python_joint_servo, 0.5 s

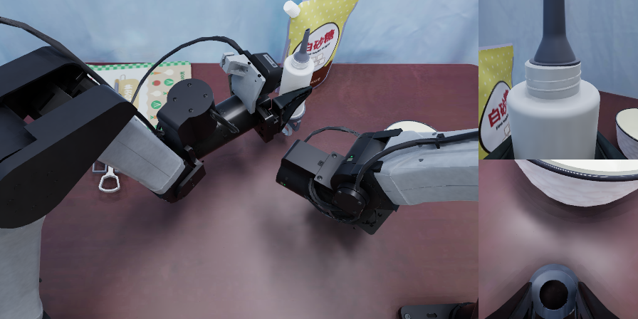R joints 53 96 45 -45 34 99, 214 -188 21, 40 -41 -82, -71 -70 1, 31. L joints -42 120 46 79 18 -3, 346 -69 159, 50 -86 10, -87 -50 2, 44. Camera -27 47 584, 49 -5 -87, -5 -100 3
right.servo_j([0.917, 1.669, 0.789, -0.787, 0.598, 1.732])
right.gripper.move(0.031)
left.servo_j([-0.727, 2.086, 0.810, 1.384, 0.321, -0.048])
left.gripper.move(0.044)

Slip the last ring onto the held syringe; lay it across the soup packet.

right.servo_j([0.837, 1.543, 1.043, -1.053, 0.520, 1.493])
right.gripper.move(0.019)
left.gripper.move(0.031)
